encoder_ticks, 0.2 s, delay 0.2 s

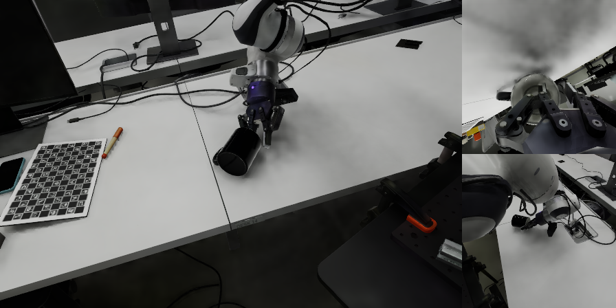R joints -23 69 28 -79 8 98 -113, 513 132 43, -62 57 -54, -79 -47 41, 39. Camera 40 468 542, 66 -35 -67, -56 -82 -12
1786,2835,2367,1151,2141,3167,764,39

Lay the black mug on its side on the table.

1777,2829,2375,1140,2148,3170,766,39
